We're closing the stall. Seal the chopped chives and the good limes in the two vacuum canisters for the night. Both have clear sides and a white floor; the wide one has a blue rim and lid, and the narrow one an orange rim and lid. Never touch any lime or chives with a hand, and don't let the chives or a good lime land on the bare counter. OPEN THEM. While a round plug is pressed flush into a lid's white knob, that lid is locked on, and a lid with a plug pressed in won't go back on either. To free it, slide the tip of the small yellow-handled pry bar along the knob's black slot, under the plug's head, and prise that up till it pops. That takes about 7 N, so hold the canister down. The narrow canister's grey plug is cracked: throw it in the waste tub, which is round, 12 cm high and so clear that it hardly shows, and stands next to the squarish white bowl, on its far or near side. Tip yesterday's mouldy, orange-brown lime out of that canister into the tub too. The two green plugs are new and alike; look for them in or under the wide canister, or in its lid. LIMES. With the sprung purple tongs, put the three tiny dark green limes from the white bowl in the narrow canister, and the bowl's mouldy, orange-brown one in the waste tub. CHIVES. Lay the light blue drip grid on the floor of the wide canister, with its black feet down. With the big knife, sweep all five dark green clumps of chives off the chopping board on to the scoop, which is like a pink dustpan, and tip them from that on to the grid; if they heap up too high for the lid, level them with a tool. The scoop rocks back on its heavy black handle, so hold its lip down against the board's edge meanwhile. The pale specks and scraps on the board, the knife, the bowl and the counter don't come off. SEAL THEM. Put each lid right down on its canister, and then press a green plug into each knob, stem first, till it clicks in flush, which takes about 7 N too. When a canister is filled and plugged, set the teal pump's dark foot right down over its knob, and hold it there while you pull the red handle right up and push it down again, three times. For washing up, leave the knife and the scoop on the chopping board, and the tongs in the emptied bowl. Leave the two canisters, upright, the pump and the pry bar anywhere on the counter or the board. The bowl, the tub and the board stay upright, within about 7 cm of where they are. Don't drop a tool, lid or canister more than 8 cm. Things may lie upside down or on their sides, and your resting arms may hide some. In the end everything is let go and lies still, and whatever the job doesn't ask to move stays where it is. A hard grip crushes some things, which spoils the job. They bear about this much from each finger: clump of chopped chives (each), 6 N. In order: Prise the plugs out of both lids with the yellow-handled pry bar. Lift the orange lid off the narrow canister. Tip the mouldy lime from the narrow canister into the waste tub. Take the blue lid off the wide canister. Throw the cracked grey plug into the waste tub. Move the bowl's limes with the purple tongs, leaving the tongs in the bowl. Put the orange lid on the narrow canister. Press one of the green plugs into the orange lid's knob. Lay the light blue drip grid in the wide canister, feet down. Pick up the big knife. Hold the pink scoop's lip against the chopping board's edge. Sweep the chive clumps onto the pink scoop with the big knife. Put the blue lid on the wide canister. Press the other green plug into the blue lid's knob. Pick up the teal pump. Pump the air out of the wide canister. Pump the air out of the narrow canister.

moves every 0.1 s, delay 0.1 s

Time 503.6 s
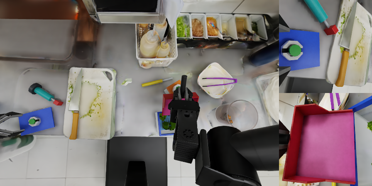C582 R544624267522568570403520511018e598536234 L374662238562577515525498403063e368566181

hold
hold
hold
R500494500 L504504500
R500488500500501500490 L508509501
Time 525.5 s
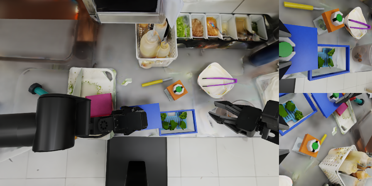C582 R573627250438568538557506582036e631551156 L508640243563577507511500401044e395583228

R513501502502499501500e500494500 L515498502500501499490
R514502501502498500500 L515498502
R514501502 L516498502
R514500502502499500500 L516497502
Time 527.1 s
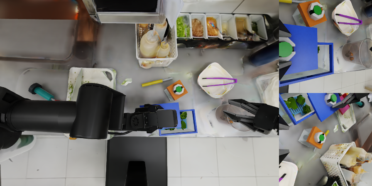C582 R586628252435565539552501585036e631550156 L528640244563577505508500400044e414588239

L507499501
L507498501
L506498500
L506498501
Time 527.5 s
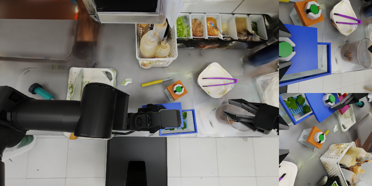C582 R586627252435565540552500585036e631550156 L530640244563577505508500400044e416589239

L506499501
L506499501
L506499501
L506499500
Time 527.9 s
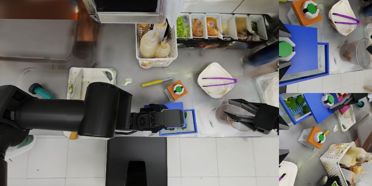C582 R586627252435565540552500585036e631550156 L532640244563577505508500400044e418590240

L506499500
L506499500
L505499500
L503499500
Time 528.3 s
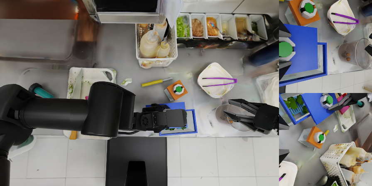C582 R586627252435565540552500585036e631550156 L534640244563577505508500400044e420590240

L502499500
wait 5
L506498498499501498490
L511497495498501497490
L513498493497500497490
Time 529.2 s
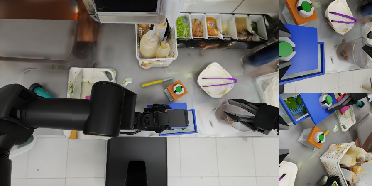C582 R586627252435565540552500585036e631550156 L536639244565576504507499400044e421590240

L513498492497500497490
L511498493497500497490
L511497493497501497490
L512497493497501497490
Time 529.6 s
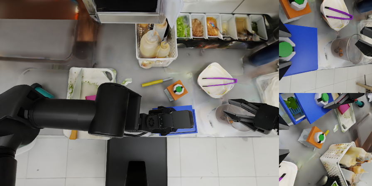C582 R586627252435565540552500585036e631550156 L541638241568573500507494400044e424593240

L514497493497500497490
L513498493496500497490
L512498493497500498490
L506502497
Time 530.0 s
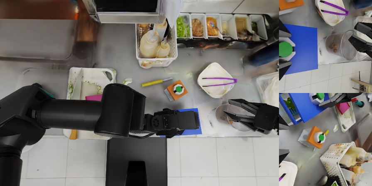C582 R586627252435565540552500585036e631550156 L546637238571571497506489401044e426594240

L502506498
L500510500
L499511499
L499507500
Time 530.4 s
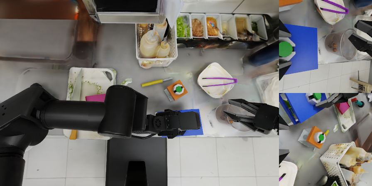C582 R586627252435565540552500585036e631550156 L547639237571570496506489401044e427596240

L497504501
L496502502
L495502503
L495501503
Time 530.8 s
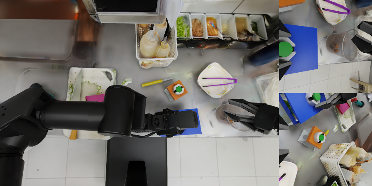C582 R586627252435565540552500585036e631550156 L546641238571570496507488401044e427596239

L497503502
L498505502
L498505502
L499505501501500501490
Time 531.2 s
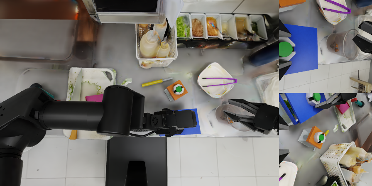C582 R586627252435565540552500585036e631550156 L546641238571570496506488401044e426596239

L499506501503500502490
L500506501504500504490
L500506500504500504490
L500504501504500503490
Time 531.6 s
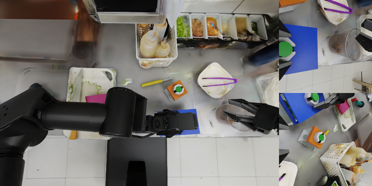C582 R586627252435565540552500585036e631550156 L546643238569572498506491401044e427596239

L500504501504500503490
L500505500504500503490
L500505500504500503490
L500505500504500503490
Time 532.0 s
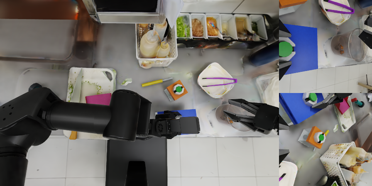C582 R586627252435565540552500585036e631550156 L546645237567575502507497400044e430596240

L500504500503500503490
Le502494504
Le500494503
hold
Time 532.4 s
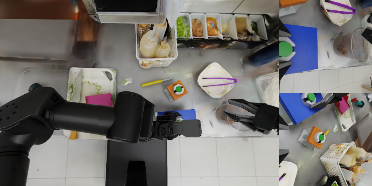C582 R586627252435565540552500585036e631550156 L547646237564576504507500400044e432596240

hold
hold
L499500501500500500514
L499500501500500500514
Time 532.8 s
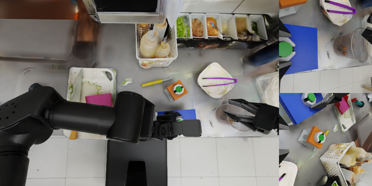C582 R586627252435565540552500585036e631550156 L547646237564576504507500400045e432595241

L500500500500500500511
hold
hold
hold
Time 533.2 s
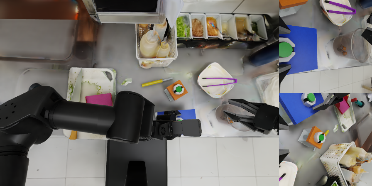C582 R586627252435565540552500585036e631550156 L546646237564576504507500400056e432595241

hold
L500494500
L500488500
L501484501
L501485501
L502485501501500499496
